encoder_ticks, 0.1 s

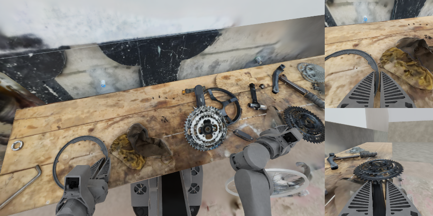R joints -106 12 6 -111 8 -10 -58, 400 -511 18, 38 -86 -35, -91 -41 0, 36. L joints 153 33 -16 -158 -51 41 34, 290 260 18, 67 -1 -74, -1 -100 0, 13. Camera 211 56 608, 46 -3 -89, -2 -100 2
846,2189,2112,780,2134,1939,1393,36,3784,2427,1866,250,1465,2516,2434,13

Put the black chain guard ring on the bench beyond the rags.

846,2189,2112,780,2134,1938,1393,0,3785,2427,1862,249,1463,2517,2433,0
